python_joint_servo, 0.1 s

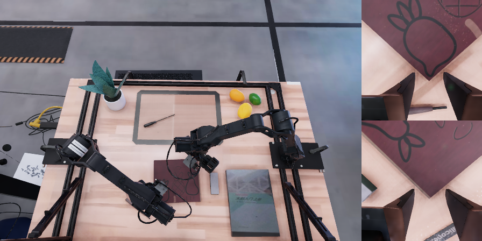R joints 3 121 84 -49 -3 -45, -30 -61 21, -6 6 -100, 66 75 1, 42. L joints -33 124 90 -55 -5 -81, -212 115 20, 7 -6 -100, -66 -75 0, 40. Camera -311 10 1001, 43 0 -90, 2 -100 1
right.servo_j([0.056, 2.110, 1.466, -0.855, -0.060, -0.793])
right.gripper.move(0.042)
left.servo_j([-0.572, 2.160, 1.568, -0.960, -0.081, -1.422])
left.gripper.move(0.040)

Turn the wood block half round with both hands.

right.servo_j([0.059, 2.123, 1.463, -0.841, -0.062, -0.783])
right.gripper.move(0.043)
left.servo_j([-0.566, 2.169, 1.560, -0.945, -0.084, -1.423])
